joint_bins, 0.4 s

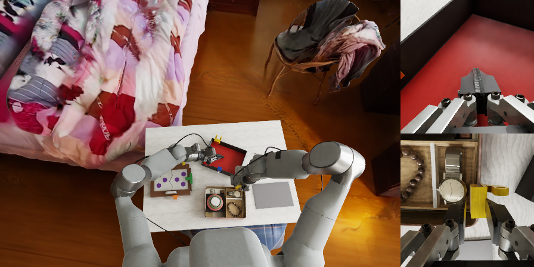R joints 55 62 -131 108 75 -18 -16, 372 -163 82, 0 14 -99, 100 -7 -1, 23. L joints -12 -73 95 -55 -76 -14 32, 557 -98 42, 11 -80 -59, -99 -12 -1, 0. Camera 49 49 1391, 44 -2 -90, -6 -100 -1

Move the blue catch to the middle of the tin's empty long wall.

150 124 126 137 129 124 116 59 128 128 128 128 128 128 128 0
